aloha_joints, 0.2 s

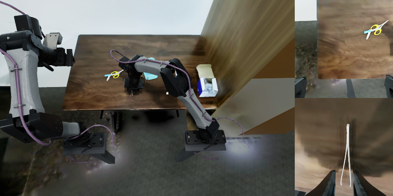R joints 48 142 114 -62 -16 48, 281 75 16, -21 20 -96, -2 -98 -20, 20. L joints 12 74 91 -79 7 11, 276 350 321, 48 -2 -88, -1 -100 2, 90. Camera -197 1 867, 46 -2 -89, -3 -100 1
[0.214, 1.290, 1.590, -1.379, 0.121, 0.187, 1.00, 0.840, 2.478, 1.988, -1.076, -0.287, 0.840, 0.22]

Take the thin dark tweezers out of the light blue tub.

[0.214, 1.290, 1.590, -1.379, 0.121, 0.187, 1.00, 0.835, 2.459, 1.970, -1.048, -0.269, 0.832, 0.41]
